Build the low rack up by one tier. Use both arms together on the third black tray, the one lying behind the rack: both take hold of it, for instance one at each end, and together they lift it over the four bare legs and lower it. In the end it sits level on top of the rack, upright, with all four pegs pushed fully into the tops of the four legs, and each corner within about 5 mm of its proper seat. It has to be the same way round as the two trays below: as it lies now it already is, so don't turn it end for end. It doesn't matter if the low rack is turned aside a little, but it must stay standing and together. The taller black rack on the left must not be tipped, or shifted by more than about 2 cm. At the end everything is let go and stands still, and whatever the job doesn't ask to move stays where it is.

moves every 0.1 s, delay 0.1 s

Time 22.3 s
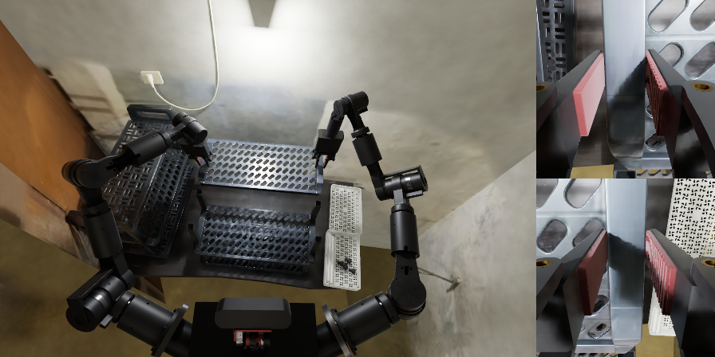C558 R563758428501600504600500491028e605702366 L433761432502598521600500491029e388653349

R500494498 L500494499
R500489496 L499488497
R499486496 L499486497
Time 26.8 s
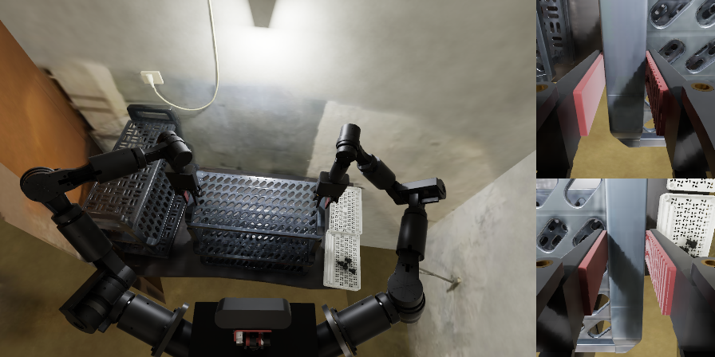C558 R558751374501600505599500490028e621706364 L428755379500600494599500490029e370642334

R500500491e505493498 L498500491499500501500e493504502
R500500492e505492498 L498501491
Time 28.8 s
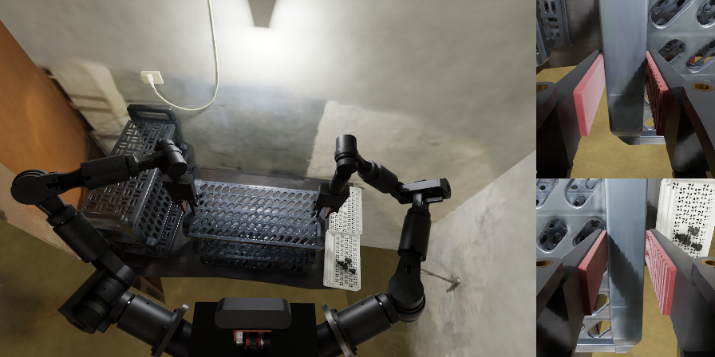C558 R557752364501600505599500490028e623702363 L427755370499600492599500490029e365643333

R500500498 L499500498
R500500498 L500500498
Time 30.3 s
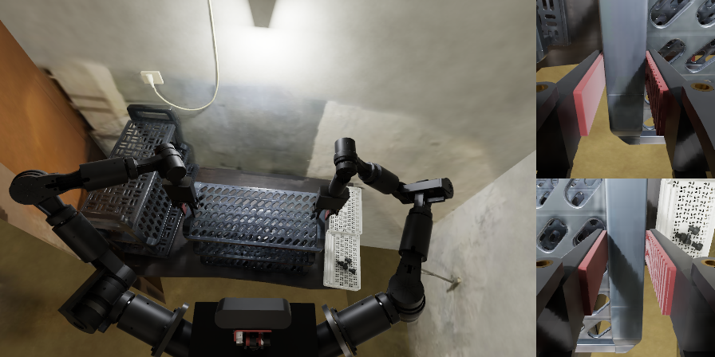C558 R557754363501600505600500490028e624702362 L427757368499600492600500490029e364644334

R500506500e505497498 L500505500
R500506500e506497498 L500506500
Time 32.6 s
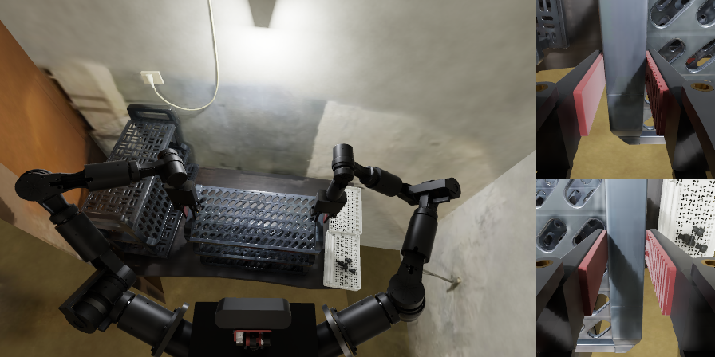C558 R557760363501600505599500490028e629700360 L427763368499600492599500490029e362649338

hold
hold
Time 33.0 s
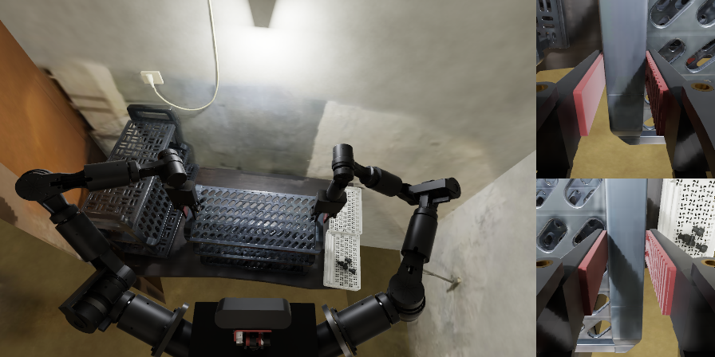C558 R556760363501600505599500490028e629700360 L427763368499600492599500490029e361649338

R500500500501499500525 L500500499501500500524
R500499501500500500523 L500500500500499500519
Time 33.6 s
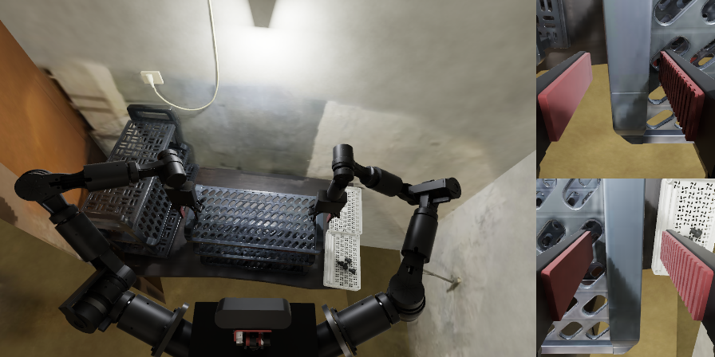C558 R557759364501600506600499490051e629699360 L426762368499600492599500490051e361649338

R499485500e500486498 L500485500e494503499
R500485500 L501485501
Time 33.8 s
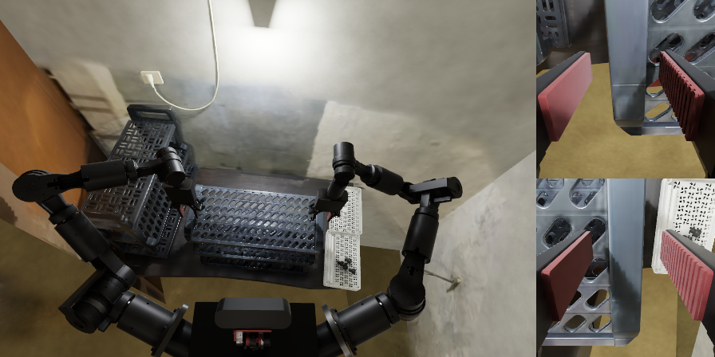C558 R557756364501600506600500490051e628697360 L426759368499600492599500489051e360649337

R500486500 L501487501
R500486500 L501487500
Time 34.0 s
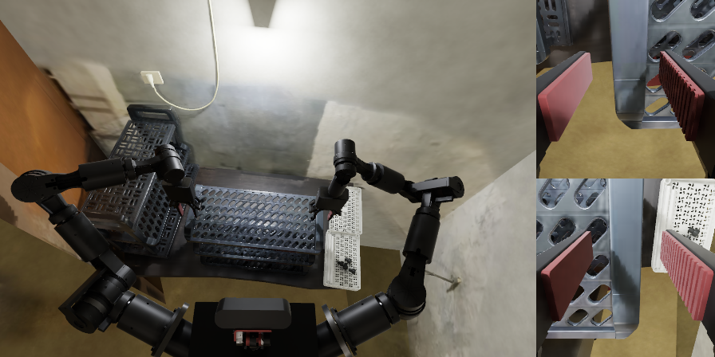C558 R557753364501600506600499490051e628695360 L426756368499600492599500490051e360649337

R499485500 L500485500
R499485500 L500485500
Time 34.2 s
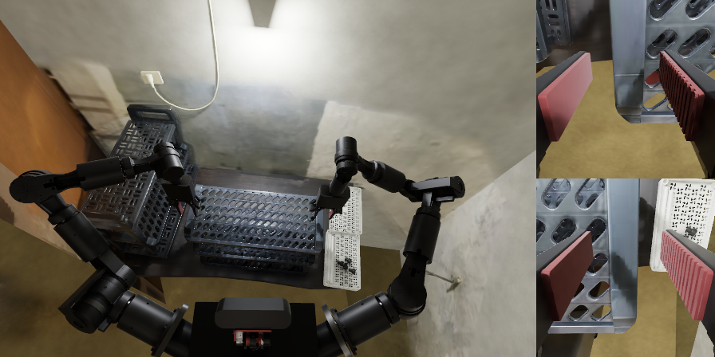C558 R557750364502600506599499490051e627694360 L426754368499600492599500490051e360648336

R499489500 L500489500
R499495500 L500495500
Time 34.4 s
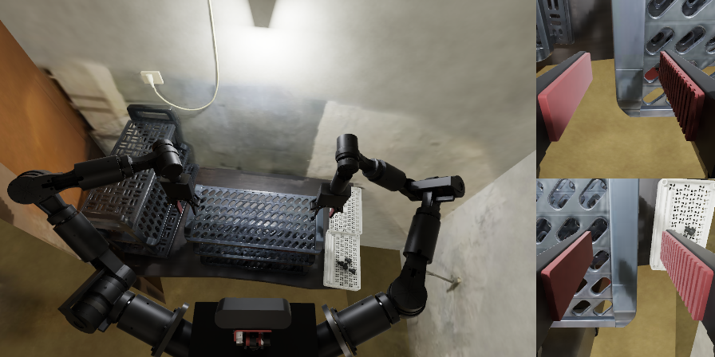C558 R557748364501600506599499490051e626693360 L426751368499600492599500490051e359648336

hold
hold
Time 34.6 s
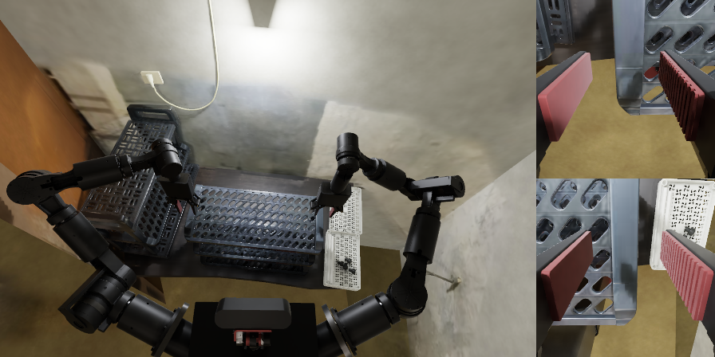C558 R557747364501600506600499490051e626692360 L426751368499600492599500490051e359648335

hold
hold
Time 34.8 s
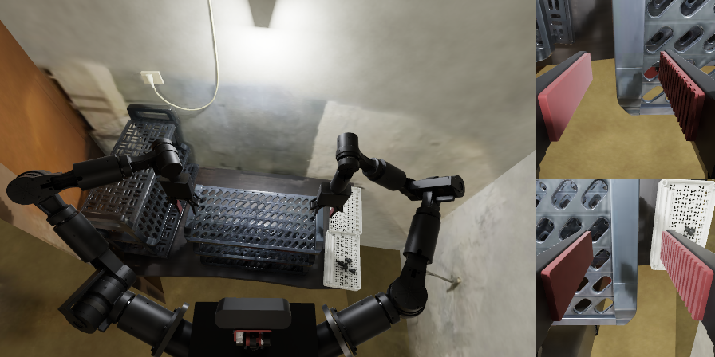C558 R557747364501600506600499490051e626692360 L426751368499600492599500490051e359648335

hold
hold
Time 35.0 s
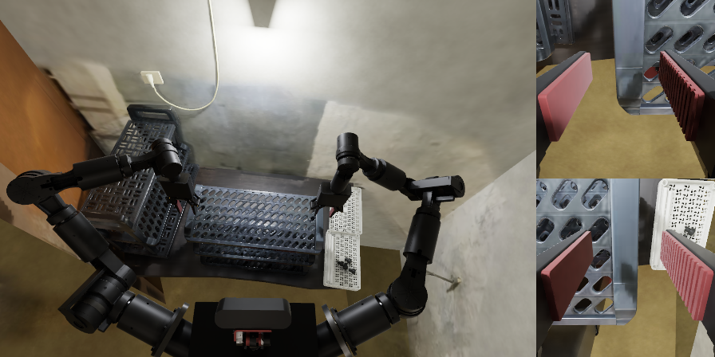C558 R557747364501600506600499490051e626692360 L426751368499600492599500490051e359648335

hold
hold
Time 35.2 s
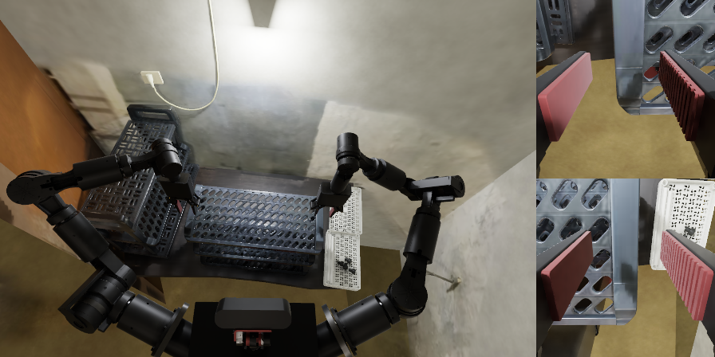C558 R557747364501600506600499490051e626692360 L426751368499600492599500490051e359648335

hold
hold
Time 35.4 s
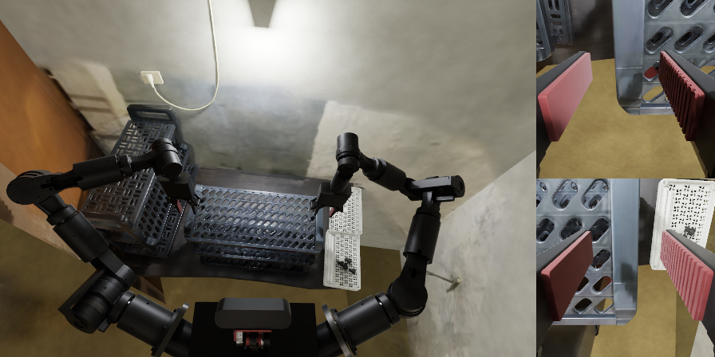C558 R557747364501600506600499490051e626692360 L426751368499600492599500490051e359648335

hold
hold
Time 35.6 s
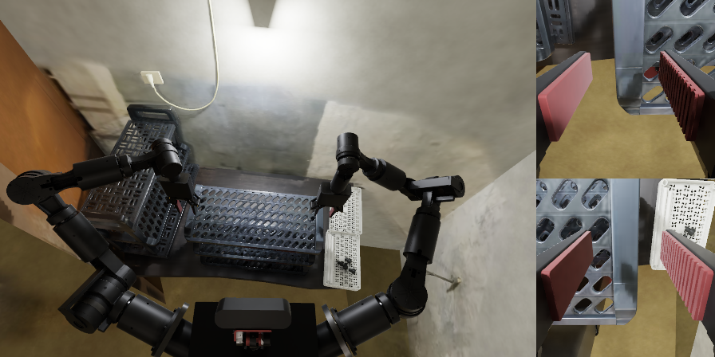C558 R557747364501600506600499490051e626692360 L426751368499600492599500490051e359648335

hold
hold
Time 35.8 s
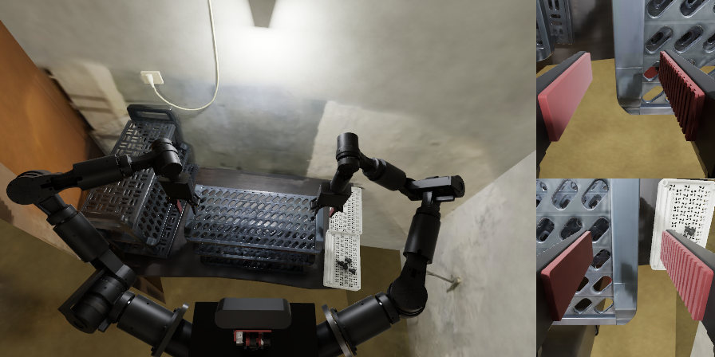C558 R557747364501600506600499490051e626692360 L426751368499600492599500490051e359648335

done
